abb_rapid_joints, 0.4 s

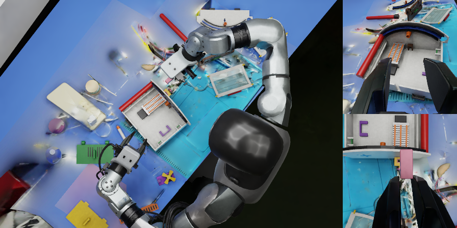R joints -85 -74 55 -15 51 54 52, 288 -108 173, 15 47 -87, 96 -28 1, 11. L joints -44 69 -38 13 -49 -16 -72, 274 108 153, 5 -93 -35, -98 2 -19, 35. Camera 130 154 1206, 10 -15 -98, -84 -55 0
T_ROB_R: MoveAbsJ [-84.7,-74.1,55.1,-15.1,51.5,53.9,51.6], vmax, fine, tool0;
T_ROB_R: g_MoveTo 10.9;
T_ROB_L: MoveAbsJ [-44.3,69.1,-37.8,13.1,-49.4,-15.8,-71.6], vmax, fine, tool0;
T_ROB_L: g_MoveTo 34.6;

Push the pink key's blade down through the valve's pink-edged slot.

T_ROB_R: MoveAbsJ [-80.4,-72.9,56.1,-15.0,50.7,50.7,48.1], vmax, fine, tool0;
T_ROB_R: g_MoveTo 0.0;
T_ROB_L: g_MoveTo 35.3;
